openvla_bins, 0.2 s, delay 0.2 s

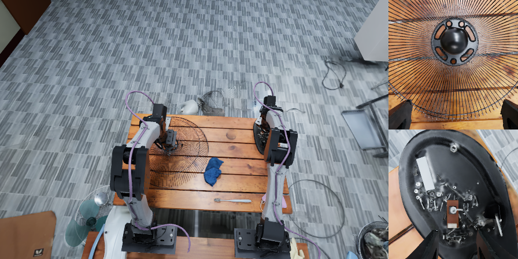R 394 -14 1220, 24 26 94, 79 51 -34, 32. L -140 52 1031, 3 28 96, 99 9 -6, 74. Camera 1112, -1 -52 -85

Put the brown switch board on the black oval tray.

124 138 113 126 127 128 96 128 128 128 128 128 128 212
